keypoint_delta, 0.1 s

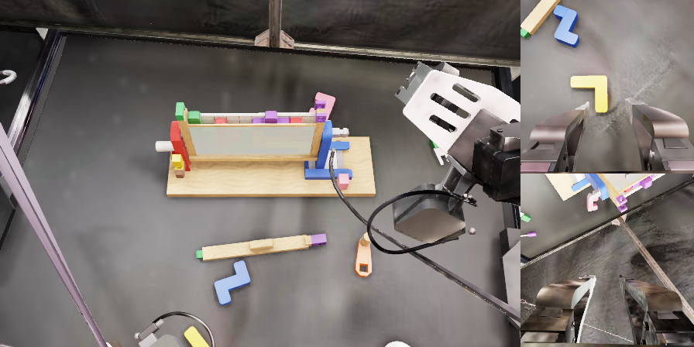R 173 399 288, -16 60 78, -86 -47 18, 27. L -105 644 12, 40 86 31, 65 -2 -76, 39. Camera 699, -1 90 43, 100 1 0

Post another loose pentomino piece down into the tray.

R500500500500500500500500500 L499510505497504500491501506
